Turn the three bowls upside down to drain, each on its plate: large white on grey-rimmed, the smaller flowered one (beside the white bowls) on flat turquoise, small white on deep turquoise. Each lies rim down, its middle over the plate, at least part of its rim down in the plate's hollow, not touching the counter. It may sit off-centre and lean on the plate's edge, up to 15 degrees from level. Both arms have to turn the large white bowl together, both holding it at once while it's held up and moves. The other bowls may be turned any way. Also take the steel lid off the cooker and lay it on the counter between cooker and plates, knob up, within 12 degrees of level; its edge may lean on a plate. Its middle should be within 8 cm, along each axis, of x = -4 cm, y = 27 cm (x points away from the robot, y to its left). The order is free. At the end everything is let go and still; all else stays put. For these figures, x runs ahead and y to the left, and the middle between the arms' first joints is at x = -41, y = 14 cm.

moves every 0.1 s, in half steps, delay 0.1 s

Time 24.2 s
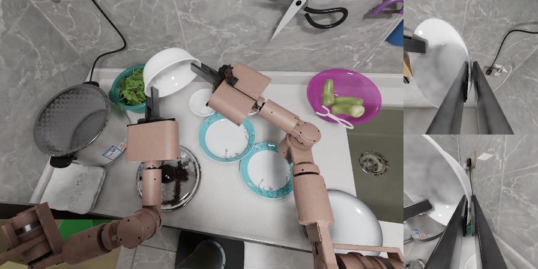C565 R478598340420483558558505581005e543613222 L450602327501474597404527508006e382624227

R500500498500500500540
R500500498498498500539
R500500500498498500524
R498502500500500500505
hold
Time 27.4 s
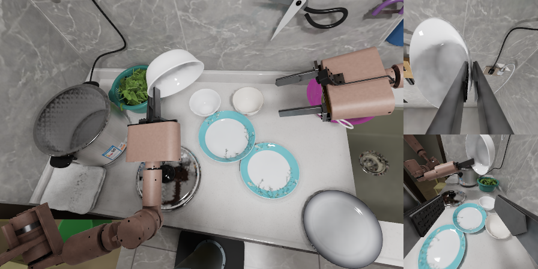C565 R530605313406532508509500600082e593584239 L452601326503473596403521509006e382624227

L543468503513510532495e493500507
L551464500516508538495e493498509
L558462497521508545495e494498511
L566462494524510551495e490498512
L569464489527510555495e488498512
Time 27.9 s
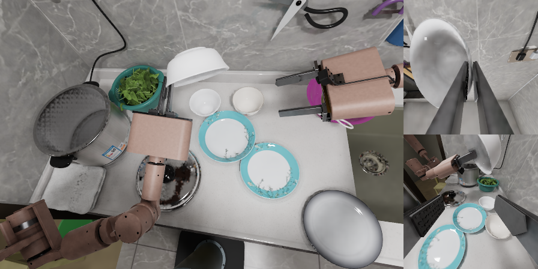C565 R530605313406532508509500600082e593584239 L464593326520464591402487517006e380623229

L570466483531508556495e488498514
L574472479535508559495e490498514
L575480474540508561495e488498514
L570488471542506560495e488496516
L566498468544506560495e488496516
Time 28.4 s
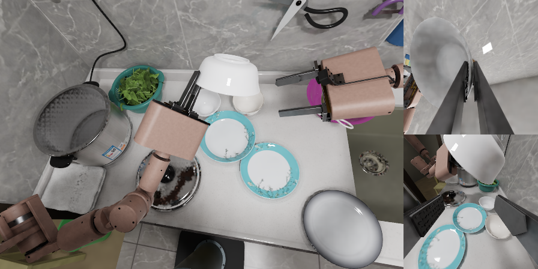C565 R530605313406532508509500600082e593584239 L487584320553458574432428508006e378623233

L562506466545506558495e488496514
L555514465547504557495e488496514
L547522466547504553495e488496514
L540528470544504550495e490496512
L535532474544504546495e492496511
